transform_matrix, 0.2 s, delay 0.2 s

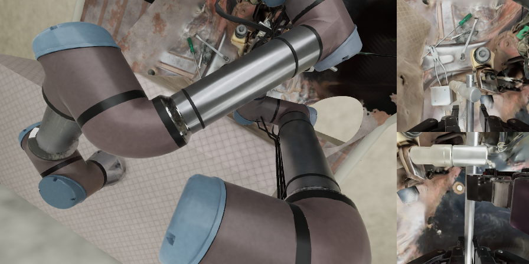R 700 -116 394, 60 -26 -76, 75 -15 64, 13. L 714 -30 425, -27 12 -96, 96 -2 -27, 31. Camera 471 -31 1105, -27 11 -96, 43 -88 -22
right matrix: 0.285 0.750 0.597 0.700 0.953 -0.153 -0.263 -0.116 -0.106 0.643 -0.758 0.394; gripper: 0.013
left matrix: 0.048 0.962 -0.270 0.714 0.993 -0.016 0.120 -0.030 0.111 -0.273 -0.955 0.425; gripper: 0.031

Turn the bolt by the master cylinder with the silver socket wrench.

right matrix: 0.286 0.749 0.597 0.700 0.952 -0.154 -0.263 -0.116 -0.105 0.644 -0.758 0.394; gripper: 0.000
left matrix: 0.049 0.961 -0.272 0.710 0.993 -0.016 0.121 -0.029 0.112 -0.276 -0.955 0.416
